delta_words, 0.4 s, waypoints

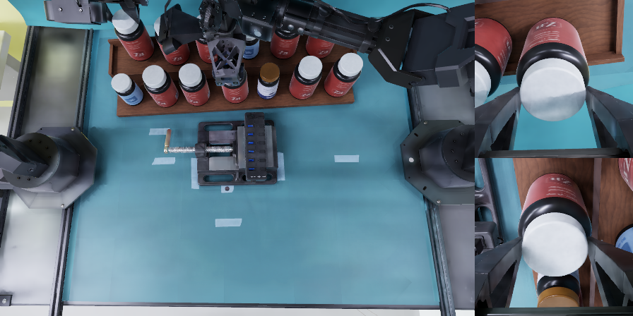R -29 546 325, 5 100 -3, 1 2 100, 49. L -249 483 407, -1 100 0, -100 -1 6, 48. Camera 676, -3 97 22, 100 3 0

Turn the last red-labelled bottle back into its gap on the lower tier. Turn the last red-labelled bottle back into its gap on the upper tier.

R left 1 up 5 away 1 tipaway 1 cw 4 tipleft 2 close 14 L down 15 near 2 tipnear 1 cw 4 close 13
